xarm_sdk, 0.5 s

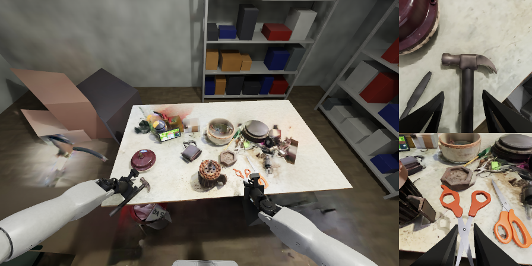R 504 -206 114, 83 12 -54, 15 -99 1, 24. L 492 420 56, 36 -29 -89, -64 -77 -1, 56. Base. Camera 156 61 925, 65 0 -76, 1 -100 1
right.set_servo_cartesian([503.9, -206.0, 113.8, 179.5, -57.0, 9.0])
right.set_gripper_position(225)
left.set_servo_cartesian([491.6, 420.1, 56.3, -179.4, -27.5, -39.7])
left.set_gripper_position(528)
base.move(0.0, 0.0, 0.0)

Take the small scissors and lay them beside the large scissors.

right.set_servo_cartesian([524.9, -227.2, 49.9, 179.7, -56.6, 8.8])
right.set_gripper_position(0)
left.set_servo_cartesian([491.8, 420.2, 56.4, -179.4, -27.5, -39.7])
left.set_gripper_position(537)
base.move(-0.1, 0.0, 0.0)
